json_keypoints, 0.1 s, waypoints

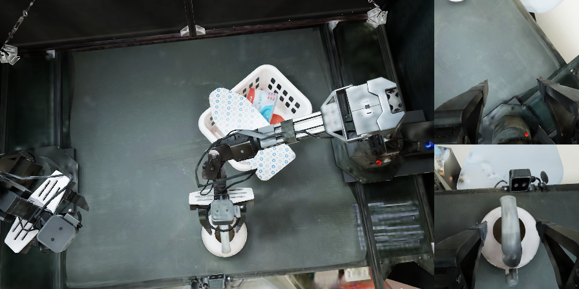R -187 -30 119, -78 3 -63, 3 100 0, 57. L -140 275 282, -24 -27 -93, -79 61 3, 62. Camera -194 -23 1018, 24 -2 -97, -11 -99 -1
{"right": {"points": [-93.5, -32.9, 193.7, -188.3, -68.3, 118.5, -186.0, 8.6, 118.8]}, "left": {"points": [-110.8, 308.1, 393.9, -172.5, 300.0, 283.4, -107.8, 250.4, 281.1]}}

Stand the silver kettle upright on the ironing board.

{"right": {"points": [-100.0, -33.5, 188.4, -194.2, -71.0, 113.3, -193.2, 7.0, 113.6]}, "left": {"points": [-114.8, 301.9, 386.2, -173.4, 296.1, 273.8, -108.0, 245.8, 272.6]}}
